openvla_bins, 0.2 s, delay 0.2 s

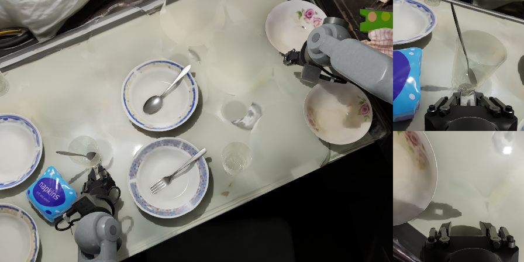R 298 -191 1297, 0 2 100, -96 -29 1, 57. L -284 107 1246, -23 -46 86, 81 -57 -9, 25. Camera 1249, 0 -29 -96

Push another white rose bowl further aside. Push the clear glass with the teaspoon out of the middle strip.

143 143 103 125 137 133 159 114 109 133 126 122 119 70
